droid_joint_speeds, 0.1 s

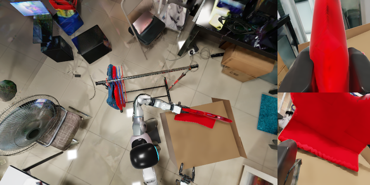R joints -5 -58 15 25 66 -46 75, 272 -199 212, 44 89 7, 79 -43 43, 62. L joints -40 87 -58 -13 -66 -18 8, 374 173 241, 91 -42 0, -40 -88 -24, 22. Camera 18 209 1222, 4 18 -98, 97 -23 0

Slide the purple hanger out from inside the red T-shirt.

[0.48, -0.17, -0.20, -0.12, 0.69, 0.45, 0.26, 0.13, -0.07, -0.10, 0.17, 0.45, -0.71, 0.20, -0.47, 1.00]
